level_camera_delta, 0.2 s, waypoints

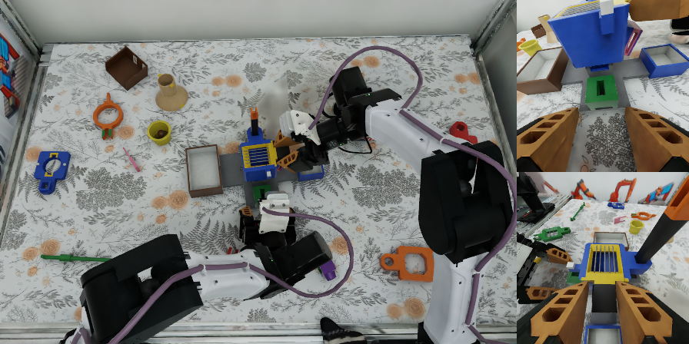R 40 746 382, -86 50 -13, -16 -1 99, 33. L 3 822 286, -14 49 86, 99 13 9, 57. Camera 845, -1 91 42, 100 1 0

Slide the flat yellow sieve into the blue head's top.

R511496503499501501499 L498472484504495488472
